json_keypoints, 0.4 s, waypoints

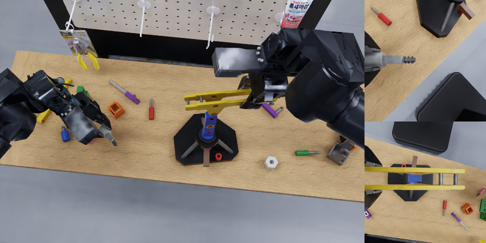R 487 -109 437, -4 26 -97, 97 22 2, 29. L 441 237 262, -4 -40 -92, -74 63 -24, 20. Camera 136 -7 1164, 36 4 -93, 11 -99 0
{"right": {"points": [491.7, -140.5, 552.7, 463.0, -114.9, 436.4, 510.9, -104.0, 437.3]}, "left": {"points": [446.4, 284.8, 372.1, 426.6, 249.6, 257.3, 455.9, 224.3, 267.0]}}

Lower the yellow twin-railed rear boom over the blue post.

{"right": {"points": [491.4, -139.4, 539.3, 476.0, -110.6, 423.4, 495.5, -106.2, 423.7]}, "left": {"points": [446.4, 284.7, 372.1, 433.9, 243.3, 259.7, 448.6, 230.6, 264.6]}}
